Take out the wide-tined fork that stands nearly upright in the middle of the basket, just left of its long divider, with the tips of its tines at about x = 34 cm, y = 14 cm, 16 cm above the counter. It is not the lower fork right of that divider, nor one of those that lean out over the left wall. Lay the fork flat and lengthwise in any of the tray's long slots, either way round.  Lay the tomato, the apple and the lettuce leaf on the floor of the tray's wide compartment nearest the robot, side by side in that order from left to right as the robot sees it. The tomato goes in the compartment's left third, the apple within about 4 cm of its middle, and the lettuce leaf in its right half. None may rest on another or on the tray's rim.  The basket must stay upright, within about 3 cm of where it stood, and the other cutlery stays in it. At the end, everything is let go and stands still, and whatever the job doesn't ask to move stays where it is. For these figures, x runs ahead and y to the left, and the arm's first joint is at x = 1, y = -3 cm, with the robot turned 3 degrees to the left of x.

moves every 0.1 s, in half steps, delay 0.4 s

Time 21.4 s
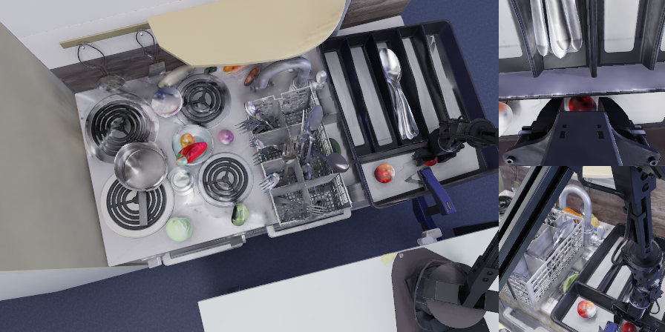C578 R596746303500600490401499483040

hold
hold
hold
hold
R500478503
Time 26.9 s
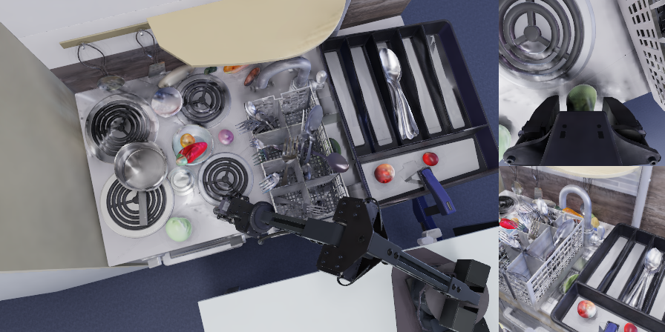C578 R493747272500600500402500521051

R500502503500500500465
R501500502500500500465
R498482504
R494464505
R489438509
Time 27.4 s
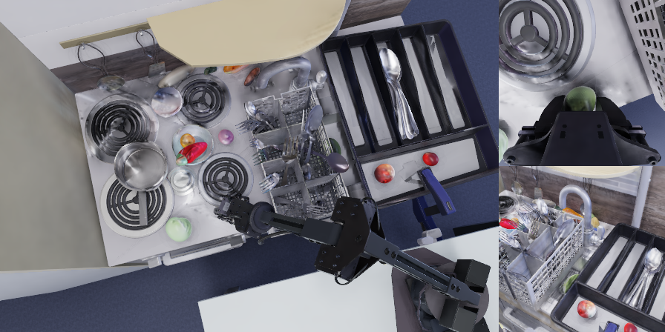C578 R493748272500600500402500521035

R483416514503498503490
R484422515
R488436517
R494464512
R498482510
R501490504
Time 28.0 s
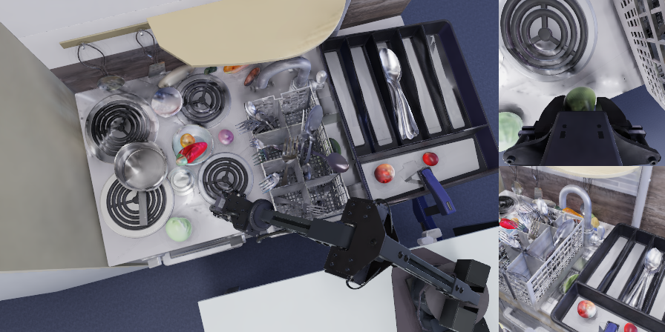C578 R492739273500600500402500520035

R501492504
R499492506
R501494504
R501494504
R500496503
hold
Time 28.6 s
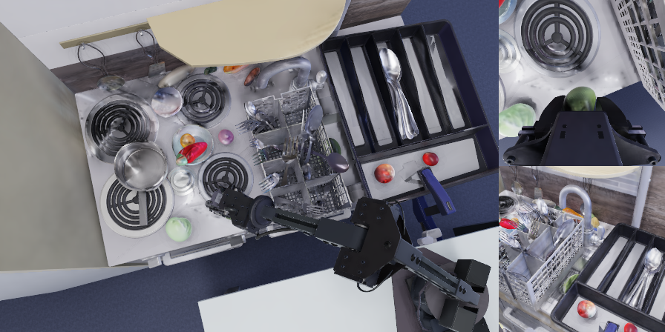C578 R491734274499600500402499520035

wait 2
R506478498
R512458493
R521426488
R533408484
R539398484
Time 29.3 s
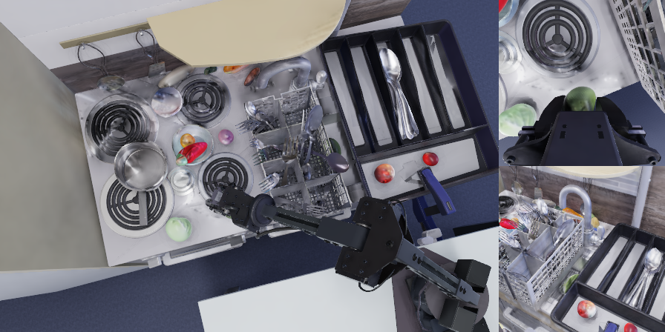C578 R490732274499600500402499521035

R540398486
R564420497
R586438508
R611462523
R623476532
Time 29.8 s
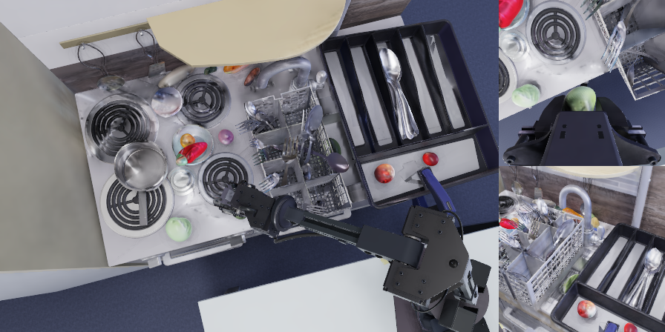C578 R496711272498600500402498521035

R629494539
R628504543501506502490
R628514543501508502490
R628520543501510502490
R628526543500510500490
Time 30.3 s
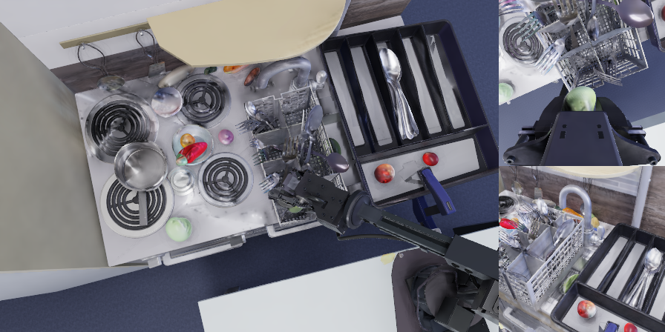C578 R522700275499600499402499518035

R629528545500510500490
R629532542500512500490
R629536539500514500490
R630542537497512500490
R630548531496512501490
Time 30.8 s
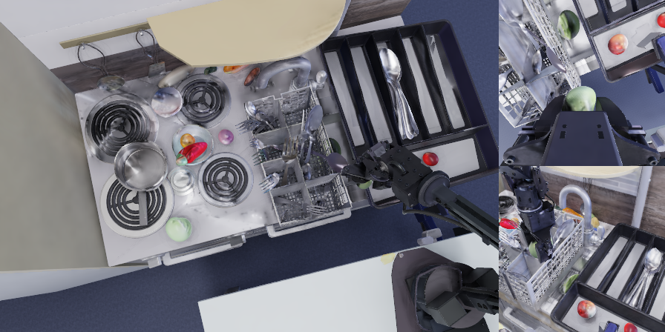C578 R552704286499600500401498516035

R626554529497512500490
R625560530497512500490
R613572525496510501490
R603584520498512501490
R584596509496508501490
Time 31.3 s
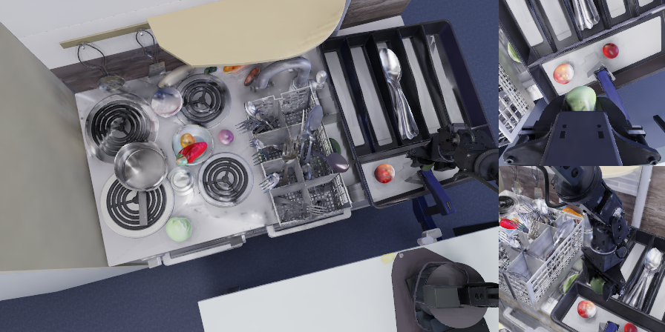C578 R583713295499600501401499515035

R572602506496506501490
R543592499495506504490
R521578491495506504490
R506558495
R499546496
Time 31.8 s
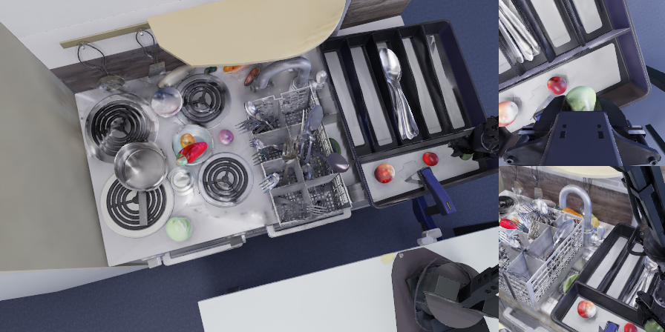C578 R609730303500600502402500518035

R497534497
R497528497
R497518497500502500514
R499510498500502500510
R499506498500502500508
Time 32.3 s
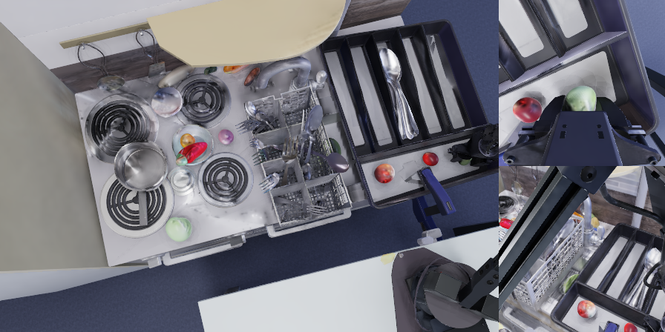C578 R613743303499600500402499519035

R497506500
R499506498
R499506498
R499504498
hold
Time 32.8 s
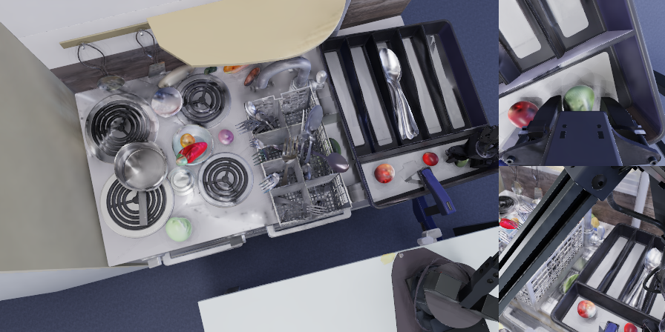C578 R613746302499600500402499519045

hold
hold
R500480503
R498460507
R488434510503500500500
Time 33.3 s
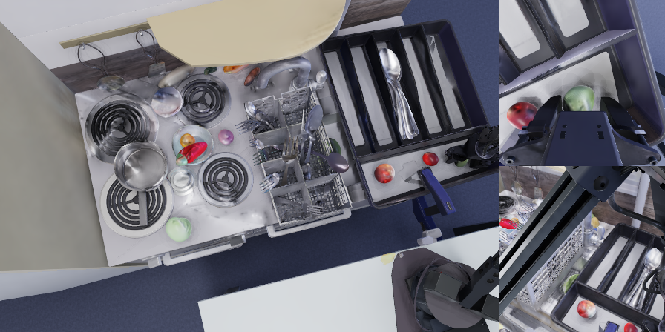C578 R613747302499600500402499519045

R475414510507498499500
R448402506516496497500
R420398500520492496500
R406400499523490497500
R401402498526490497500
R393412494526488497500
R387418496527486496500
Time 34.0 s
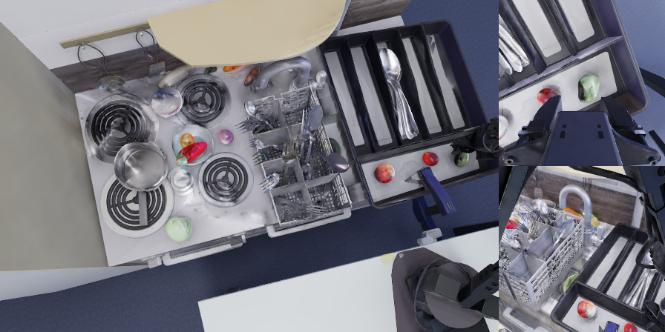C578 R608730304501600507402499520045

R380426494527484496500
R374432491527480496500
R370440489527480496500
R368446486526480497500
R364456481525478496500
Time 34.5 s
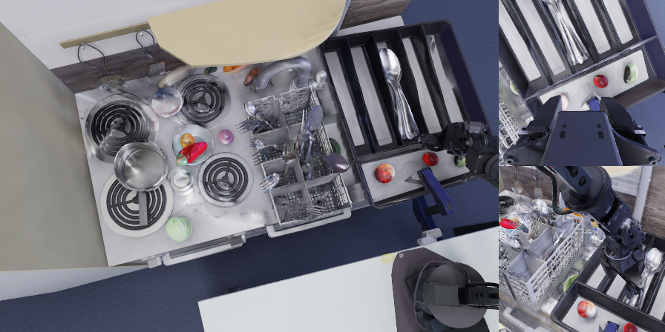C578 R584709302502597526402497520045

R364462481523480494500
R362474478526480494500
R362488478526480494500
R382518475521480491500
R400538478519484492500
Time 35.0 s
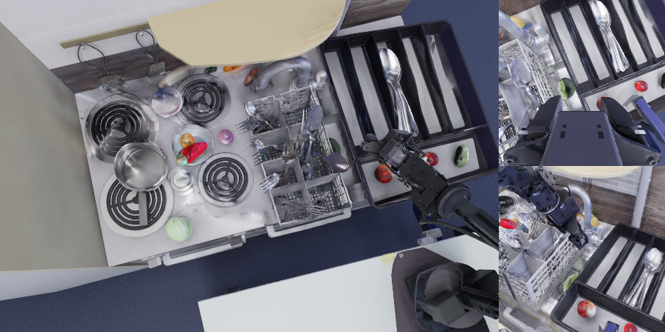C578 R555697300503588547401496513045

R422558480517488492500
R435570480515490493500
R455560482512492493500
R466544486509492492500
R482520494505494496500
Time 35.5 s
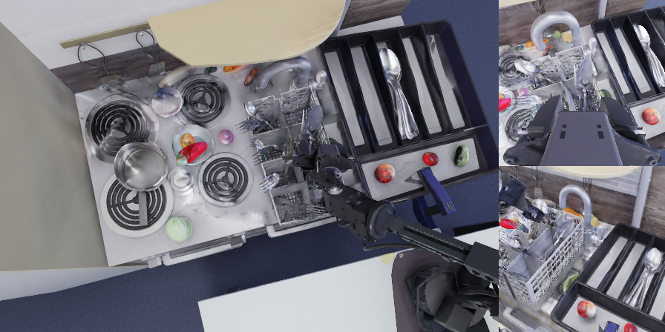C578 R529696298500577564400495505045

R491506495
R496498498
R496496498
R496496498
R496496498
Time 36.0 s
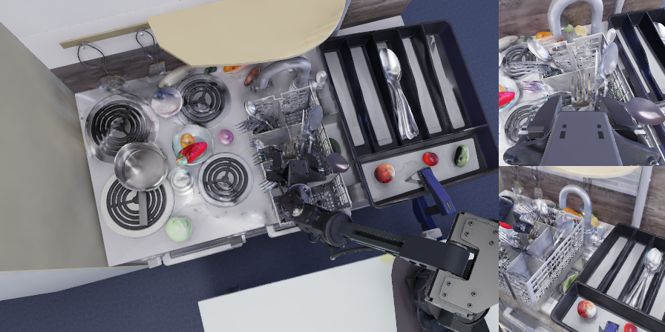C578 R519709296499571570400499501045

hold
R497498497
hold
hold
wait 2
R501512514
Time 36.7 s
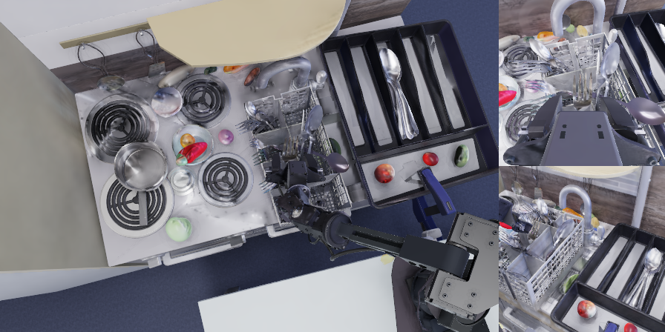C578 R518709295499571570400499499045

R501524527
R506536533
R509540537496504498500
R510534531494504499500
R509528527
R508522522
R507520518
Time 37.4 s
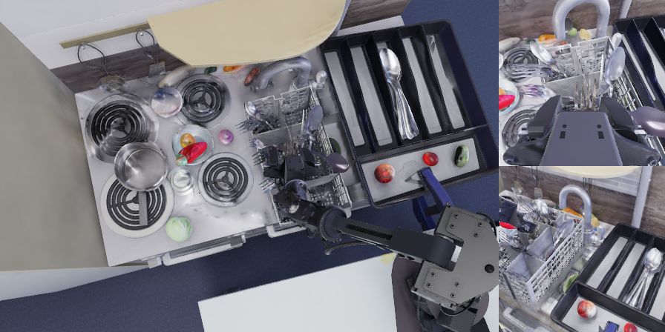C578 R517712299498569572400500498045

R506514511497504500460
R504508505498502501460
R505504503498502501470
R505504503498502501473
R505504503498502501473
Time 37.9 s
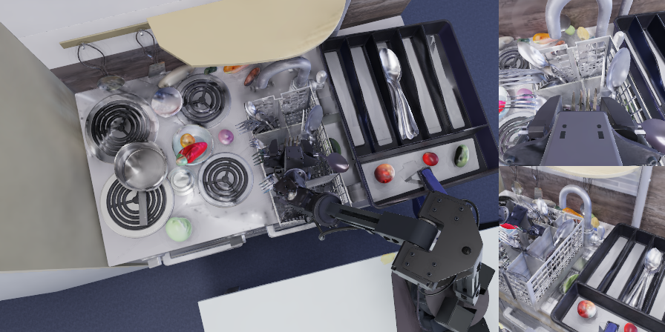C578 R518717304499570571400500498038

R505504503497502500473
R503484507
R504466512
R502436519
R502414524
R497400525504504505490
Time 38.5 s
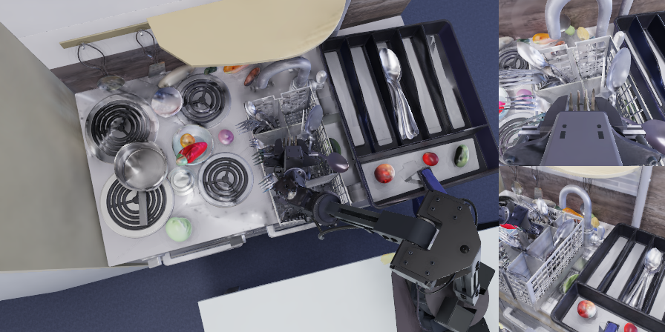C578 R518717304499570571400500498028

R499398527505504506490
R499398524504502505490
R502400524
R502414522504502505490
R502430519
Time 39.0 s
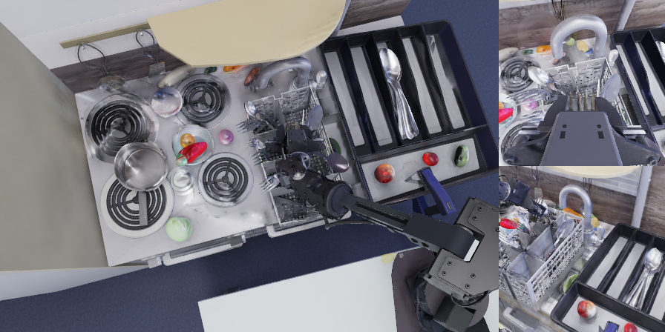C578 R518705308499572569400502497028

R503462507
R503482503
R503492500
R502492499
R502492499
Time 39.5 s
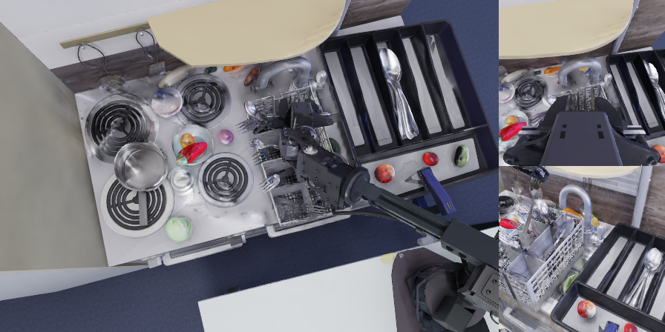C578 R518684313498571571400500498028

R502492499
R502494499
R500496500
hold
hold
hold
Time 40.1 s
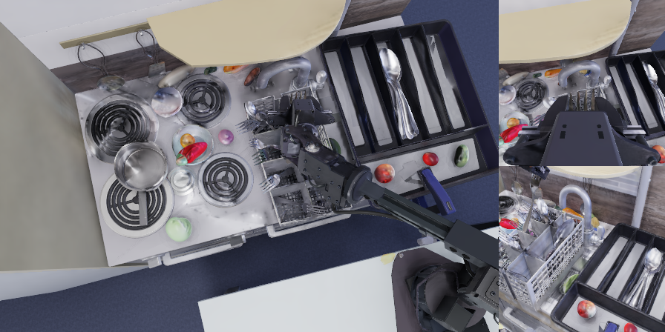C578 R518683314498571571400500498028

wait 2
R513502500494510502490
R527504499488520507490
R548506502480532514490
R564508503474540519490
R579510506471548521490
R587510506468554521490
R590510507466556522490
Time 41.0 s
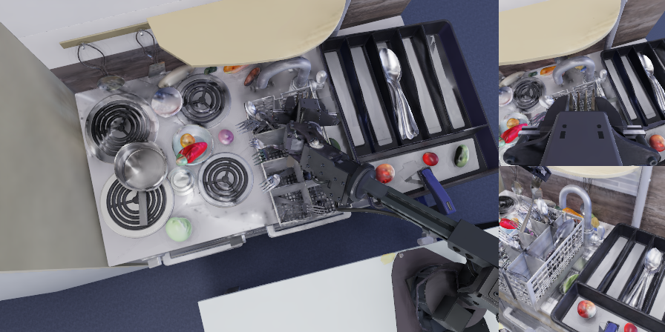C578 R521683313502575566400496508028

R590510507466556522490
R589514505469558522490
R586516505469560522490
R582518506472560523490
R577522507475562520490
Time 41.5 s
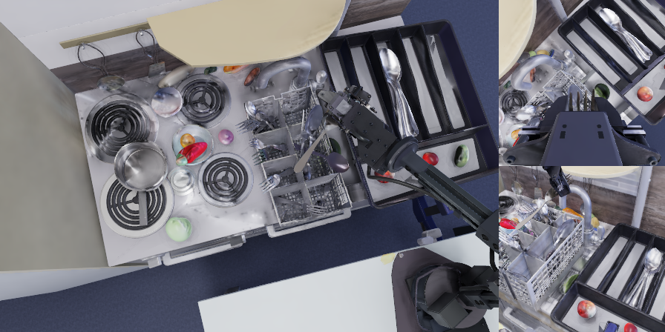C578 R539686313508592538416486552028

R569526506478564520490
R563528508482568519490
R556536506484568515490
R549540504484568515490
R539542504490570513490
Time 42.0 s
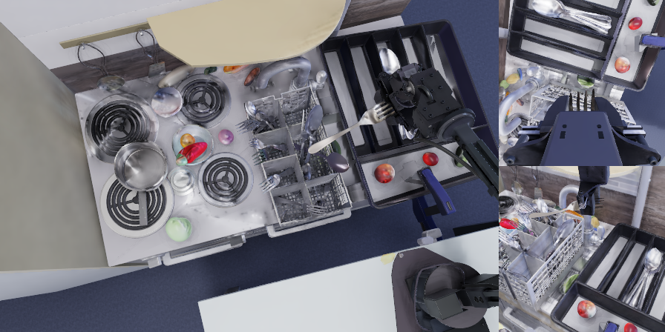C578 R558688313499599512455489589028

R534546504492570509490
R525548503496570508490
R519552505497570505490
R515556503498568504490
R511560504499566506490
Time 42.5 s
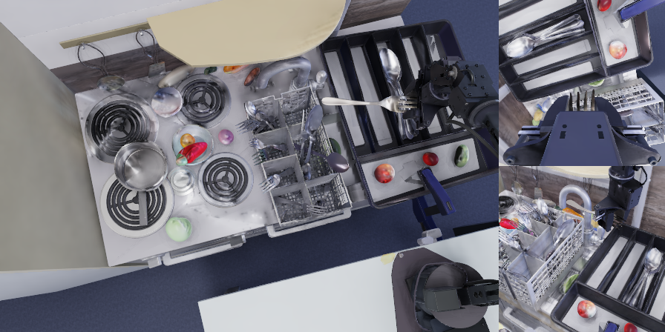C578 R568694316488599507515495599028

R510568502498566504490
R510576502498566504490
R504590505498556501490
R498600504497548500490
R491614502494536499490
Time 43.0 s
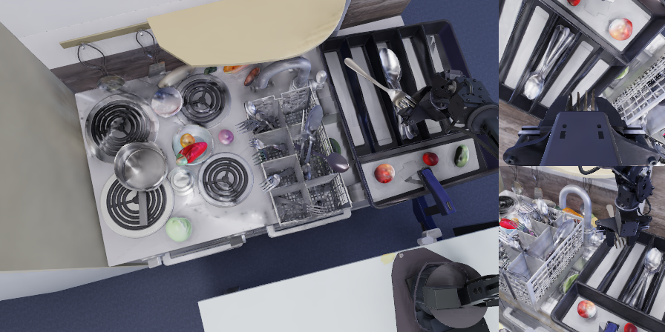C578 R572705319488598517571497571028

R487622500496526498490
R488606494496512498490
R491582492494502499490
R493558495
R495546494
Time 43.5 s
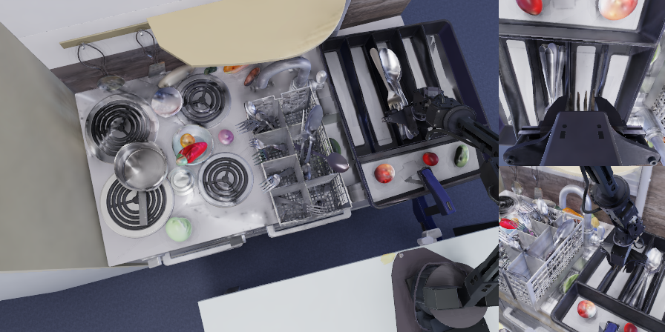C578 R573727322494597523596500528028

R496536495
R495528497
R495516497502498499514
R495510497502498499508
R495506497500498500505
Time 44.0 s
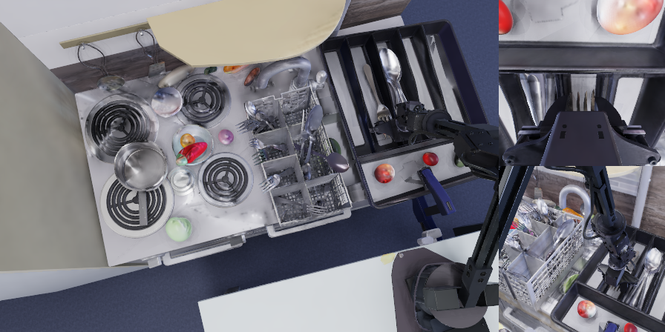C578 R573742321495598520597500525028

R499506496
R499508496
R497506497
R499506496
R499504496
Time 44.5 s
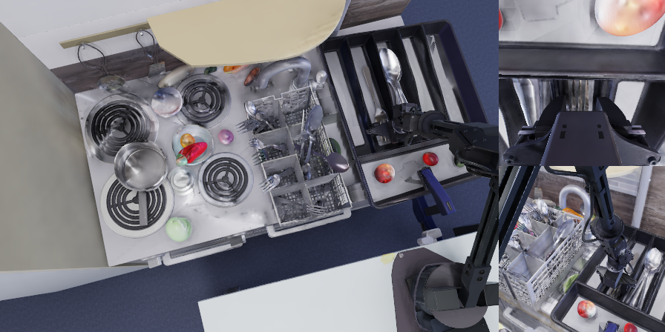C578 R572745322495598521597500526035

R500504497
hold
hold
R502482496
R502462496
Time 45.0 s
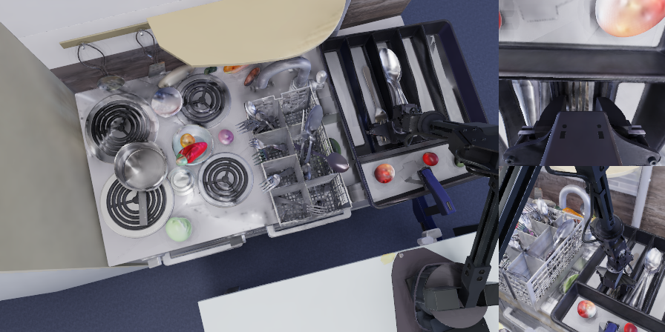C578 R572745322495598521597499526035

R503426497500502500517
R506398495500502500517
R507392492503500500509
R505396491
R508420491
R506440495
R506468495
R506486498
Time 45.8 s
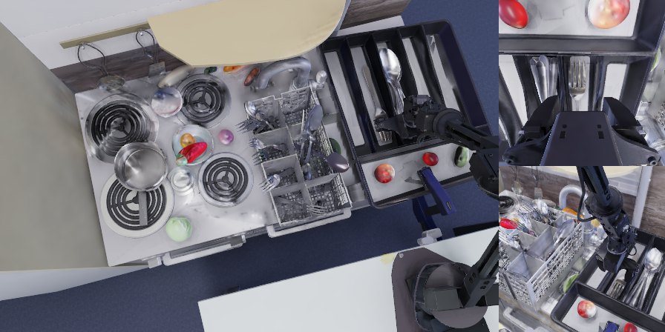C578 R572728320495598520597500525051

R506494498
R505496496
R505494496
R504496499
R502498499
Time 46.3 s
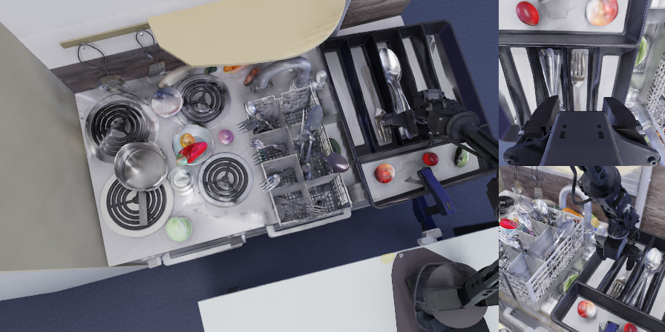C578 R572719319494597522597500525051

hold
hold
hold
hold
hold
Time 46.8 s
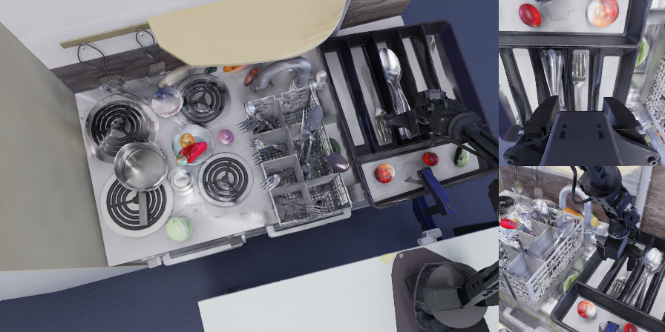C578 R573718319495597522597500525051

hold
hold
hold
hold
hold
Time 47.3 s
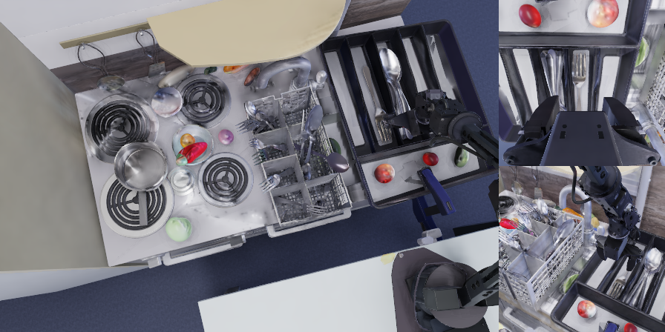C578 R573718318495597522597500525051

hold
hold
hold
hold
hold
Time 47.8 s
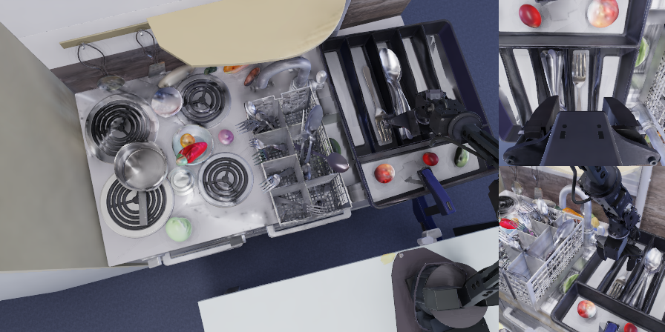C578 R573718318495597522597500525051

done
